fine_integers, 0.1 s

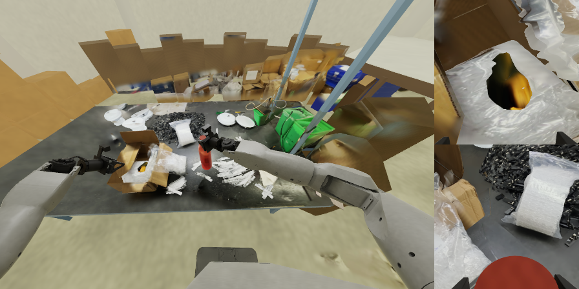R 652 159 347, 60 70 -38, 76 -65 -1, 49. L 526 630 289, 59 -25 -76, -40 -91 -1, 61. Base. Camera 162 58 863, 66 2 -75, 1 -100 -2
65156,15942,34721,-20685,-9457,-13905,4859,52615,62963,28854,27688,-5898,10174,6090,0,0,0

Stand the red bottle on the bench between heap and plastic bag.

65350,16302,32238,-20617,-9503,-13929,724,52616,62961,28855,27687,-5897,10174,6191,0,0,32
